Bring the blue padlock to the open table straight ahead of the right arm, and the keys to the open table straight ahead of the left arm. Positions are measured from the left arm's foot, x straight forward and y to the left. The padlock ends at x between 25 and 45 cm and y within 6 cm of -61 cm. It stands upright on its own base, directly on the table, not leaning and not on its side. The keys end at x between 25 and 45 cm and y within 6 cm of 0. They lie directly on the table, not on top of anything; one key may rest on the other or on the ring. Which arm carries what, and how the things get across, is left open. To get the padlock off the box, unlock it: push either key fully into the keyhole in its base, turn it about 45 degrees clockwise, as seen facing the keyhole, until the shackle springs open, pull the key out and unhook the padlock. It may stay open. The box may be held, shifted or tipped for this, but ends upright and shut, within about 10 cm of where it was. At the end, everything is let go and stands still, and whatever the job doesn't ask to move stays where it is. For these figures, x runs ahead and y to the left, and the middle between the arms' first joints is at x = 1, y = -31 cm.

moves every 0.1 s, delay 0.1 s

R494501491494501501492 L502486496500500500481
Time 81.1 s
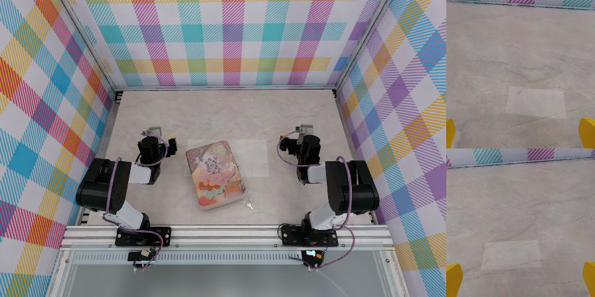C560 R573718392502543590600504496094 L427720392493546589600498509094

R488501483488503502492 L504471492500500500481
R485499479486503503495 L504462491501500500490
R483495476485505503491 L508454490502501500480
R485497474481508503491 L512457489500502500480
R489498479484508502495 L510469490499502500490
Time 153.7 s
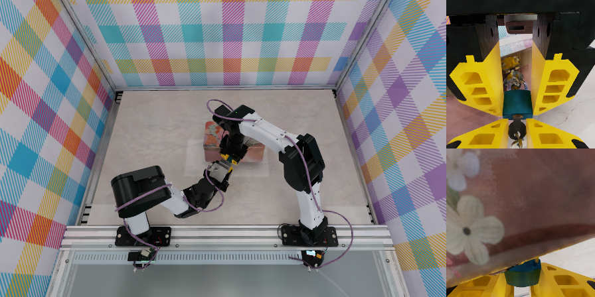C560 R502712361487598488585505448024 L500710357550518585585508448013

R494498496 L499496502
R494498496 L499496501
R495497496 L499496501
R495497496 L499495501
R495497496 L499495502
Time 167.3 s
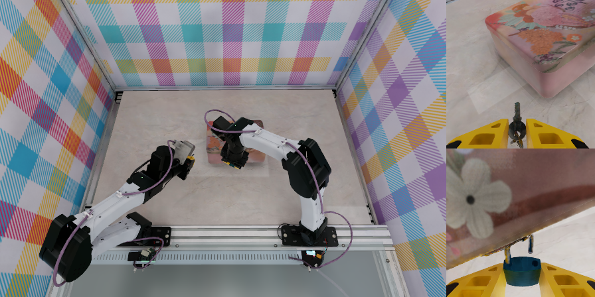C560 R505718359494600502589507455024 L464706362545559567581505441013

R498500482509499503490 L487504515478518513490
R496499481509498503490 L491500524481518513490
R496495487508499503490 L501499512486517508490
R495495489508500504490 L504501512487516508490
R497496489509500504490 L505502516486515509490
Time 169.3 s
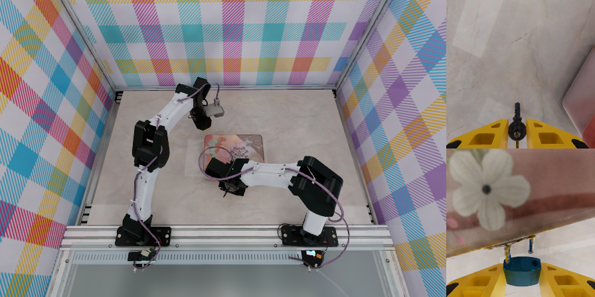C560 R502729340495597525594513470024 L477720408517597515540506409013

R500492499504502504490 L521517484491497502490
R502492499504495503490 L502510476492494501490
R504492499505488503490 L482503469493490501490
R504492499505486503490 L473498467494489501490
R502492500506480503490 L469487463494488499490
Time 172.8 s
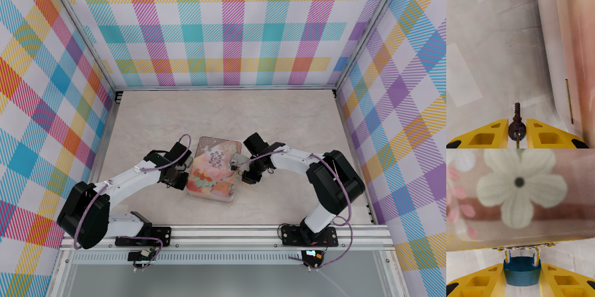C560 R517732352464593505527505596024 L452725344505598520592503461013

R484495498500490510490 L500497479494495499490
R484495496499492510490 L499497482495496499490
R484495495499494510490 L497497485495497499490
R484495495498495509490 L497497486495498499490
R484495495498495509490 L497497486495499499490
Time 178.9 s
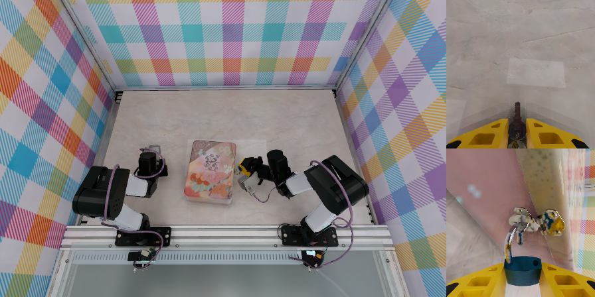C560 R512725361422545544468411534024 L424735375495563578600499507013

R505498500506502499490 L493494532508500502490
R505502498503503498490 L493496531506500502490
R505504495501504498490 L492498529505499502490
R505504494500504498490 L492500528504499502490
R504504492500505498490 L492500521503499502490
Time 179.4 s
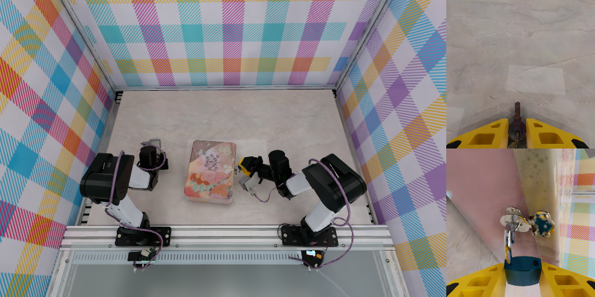C560 R511723361420540544468409525024 L424735384495559580600499507013

R504502493500506498490 L493500514502499502490
R504501492500506498490 L493500509
R504498494501507499490 L493500508
R505496495501508499490 L493500508
R506496495500508499490 L493500508
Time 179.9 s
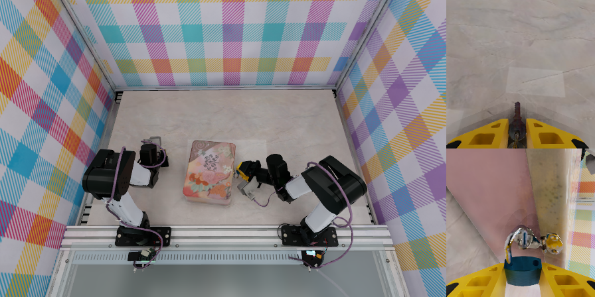C560 R509725356419542542466409525024 L424735387495558581600498507013

R507496497500509500490 L493500508
R508498497500509499490 L493500508
R509502496499509499490 L494500507
R509500498499509499490 L496500504
R509500501500509499490 L498500502
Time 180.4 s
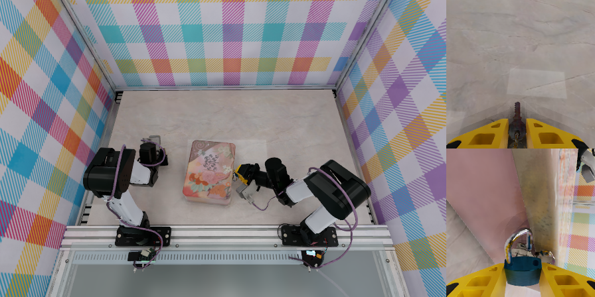C560 R508723353419541542466409524024 L423736388494558581600499507013

R509499504500509499490 L498500501
R510500504500509499490 L498500501
R510501504500508499490 L498500501
R510501504500508499490 L498500501
R510501504499508499490
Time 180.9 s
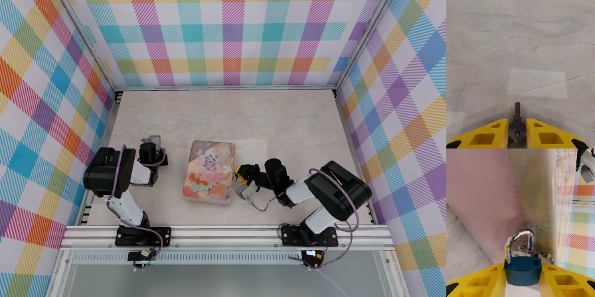C560 R508723352419541542466409524024 L423736389494557582600500507013

R510501504499508499490
R510501504499508499490
R510501504499508499490
R510501504500508499490
R509501503500507499490
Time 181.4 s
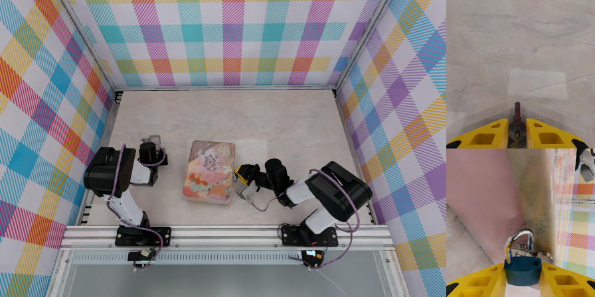C560 R508723353420541543467409524024 L422736389494557582600500507013

R507502503499506499490
R505501503500504499490
R504501503500504499490
R504502502500504499490
R504502502500503499490
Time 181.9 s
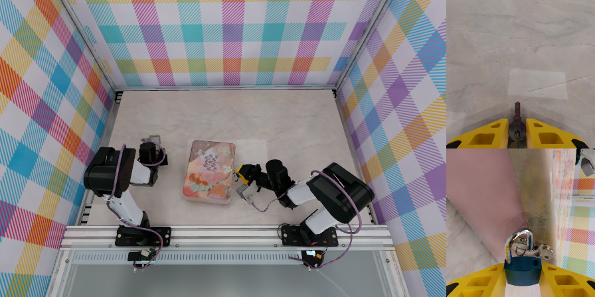C560 R509723353421541545467409525024 L422736389494557582600500507013

R504502502500503499490
R504502502500503499490
R504502502500503499490
R504502502500503499490
R504502502500503499490
R504502502500503499490
R504501502
R503501501
hold
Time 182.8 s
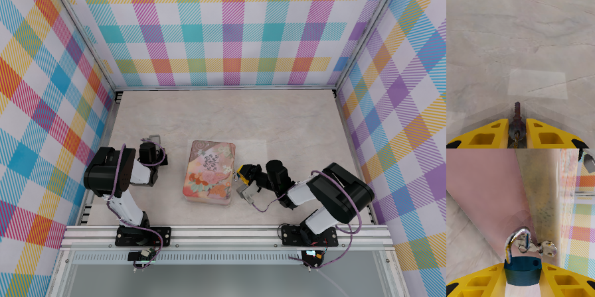C560 R510723353422542547467409526024 L422736389494557582600500508013

hold
hold
hold
hold
hold
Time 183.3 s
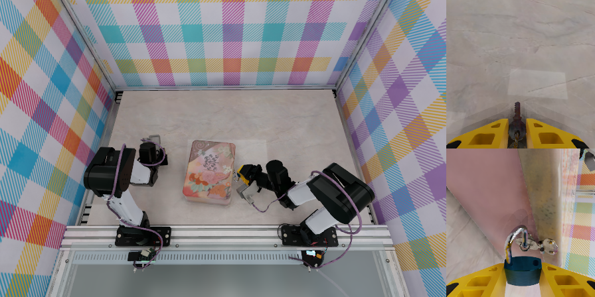C560 R511723353423542548467409527024 L422736389494557582600500508013

hold
hold
hold
hold
hold
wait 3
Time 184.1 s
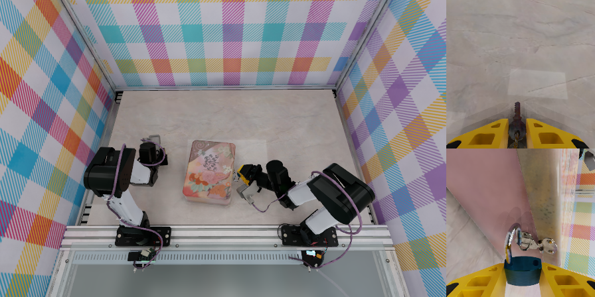C560 R511723353423542548467409526024 L422736389494557582600500508013

hold
hold
hold
hold
hold
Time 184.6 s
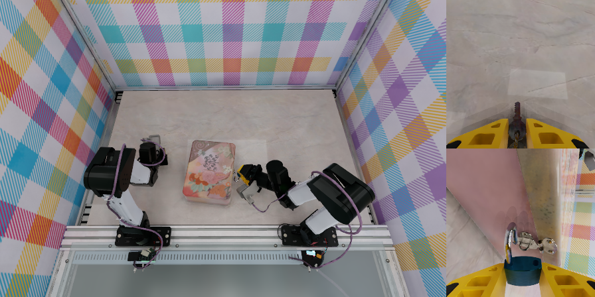C560 R511723353423542548467409526024 L422736389494557582600500508013

hold
hold
hold
hold
hold
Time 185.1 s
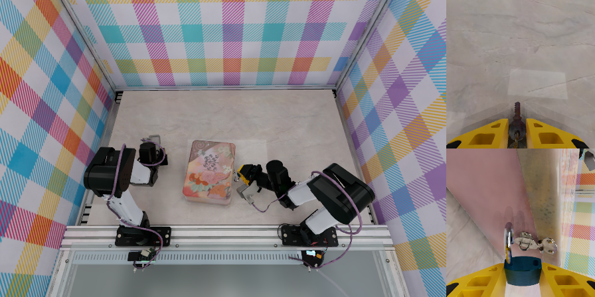C560 R511723353423542548467409526024 L422736389494557582600500508013

hold
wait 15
R502498498 L500500499500500500514
R504497496 L500500500500500500510
R507493495 L500500500500500500520
R510493495 L500498500501500500511
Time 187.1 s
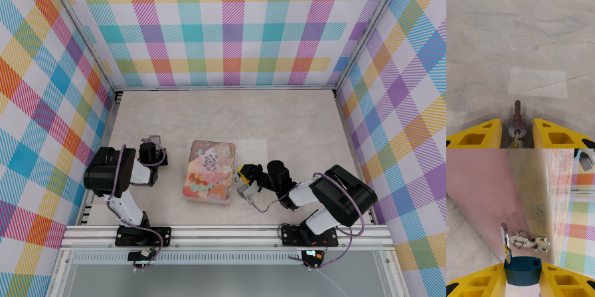C560 R511721353422540549468408525024 L422736388494558581600500508026

R513494496496501499490 L500497501502500500507
R516497497493501499490 L500497501
R518504500489503502490 L500489499
R519509502485505505490 L500481496
R520513505481507509490 L500473492
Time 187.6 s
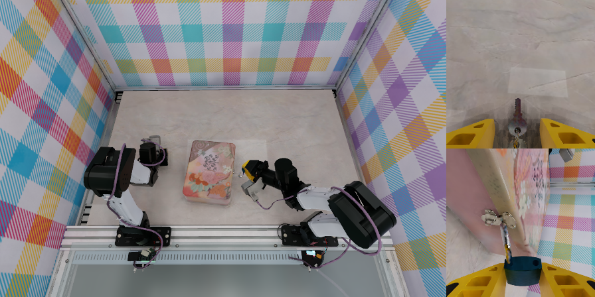C560 R516714355423535553474407524024 L422736388494559581600500508034

R520511507480509512490 L500465488
R518509510480510514490 L500462480
R516507511482510516490 L500465472
R510505507486506513490 L500478474
R510502507488506513490 L501481471496500500500
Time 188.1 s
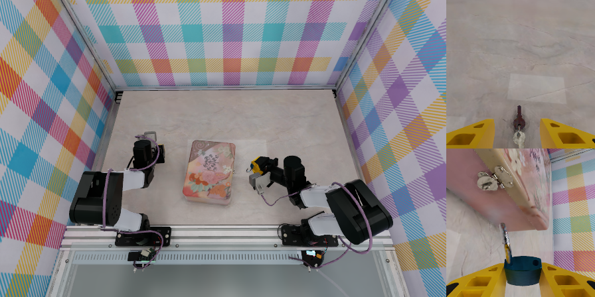C560 R524716360427536558493411546024 L422721385494554584600499508034

R509499508489506513490 L501483468494500500500
R510501509489506512490 L501481468496500500500
R511503509488507513490 L500475468
R512503510488507513490 L500475468497500500500
R511503509489507512490 L501477471496500500500
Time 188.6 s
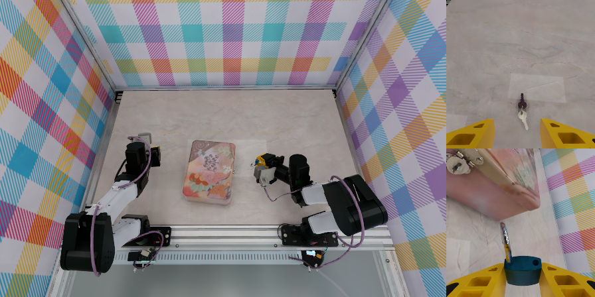C560 R529716364429532563511418555024 L421711375494555583600500508034

R513502510488508514490 L501482482
R515501512486509516490 L502489492
R518502515485511517490 L502494497
R518502517484511518490 L502492500
R517500518485511518490 L502488502504500500500
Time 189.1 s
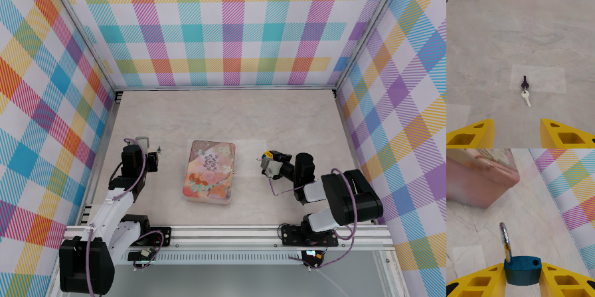C560 R537717368434530569534430563024 L421709368493560580600501508034

R517498520485512519490 L503486504505500499500
R517495522486512519490 L503486504505500499500
R518496523486512519490 L503485504506500499500
R519498523486512519490 L503485504506500499500
R519500522485512519490 L503485505506500499500
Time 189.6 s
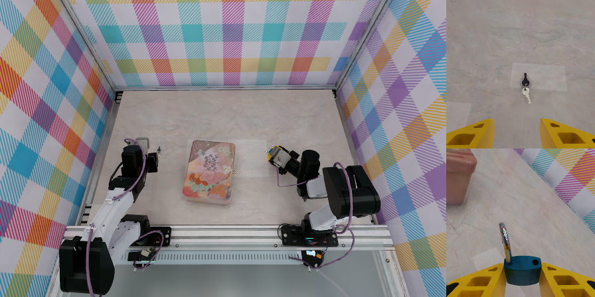C560 R545717375441530575559452565024 L421709368493561579600501508034

R518500522484512519490 L503485505506500499500
R519500522484513519490 L503485505506500499500
R519504521482513519490 L503485505506500499500
R521509520480513519490 L503485505506500499500
R522514518480513517490 L503485505506500499500
